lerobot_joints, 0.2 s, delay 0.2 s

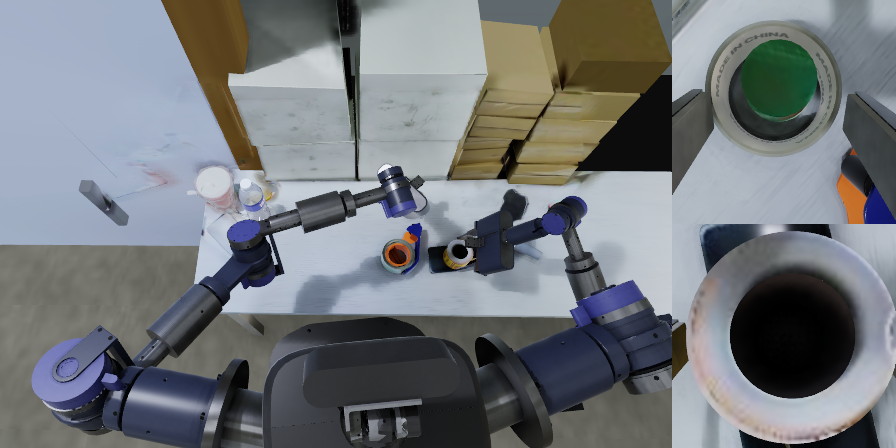R joints 92 -57 -79 -114 60 101 -49, 333 -338 47, 11 43 -89, 98 -22 1, 88. L joints 19 112 -14 -41 -54 66 -24, 503 -212 88, 23 -33 -92, -82 -58 0, 58. Camera -31 39 1206, 39 -2 -92, -9 -100 -2
{"right_j1.pos": 92.2, "right_j2.pos": -57.2, "right_j3.pos": -78.6, "right_j4.pos": -113.9, "right_j5.pos": 60.5, "right_j6.pos": 100.9, "right_j7.pos": -48.9, "right_grip.pos": 98, "left_j1.pos": 18.8, "left_j2.pos": 112.5, "left_j3.pos": -14.1, "left_j4.pos": -41.1, "left_j5.pos": -53.6, "left_j6.pos": 66.5, "left_j7.pos": -24.1, "left_grip.pos": 64}

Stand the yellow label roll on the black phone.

{"right_j1.pos": 93.3, "right_j2.pos": -53.2, "right_j3.pos": -72.2, "right_j4.pos": -116.7, "right_j5.pos": 67.1, "right_j6.pos": 106.9, "right_j7.pos": -47.0, "right_grip.pos": 98, "left_j1.pos": 17.6, "left_j2.pos": 101.6, "left_j3.pos": -14.3, "left_j4.pos": -63.2, "left_j5.pos": -53.8, "left_j6.pos": 75.3, "left_j7.pos": -33.0, "left_grip.pos": 64}
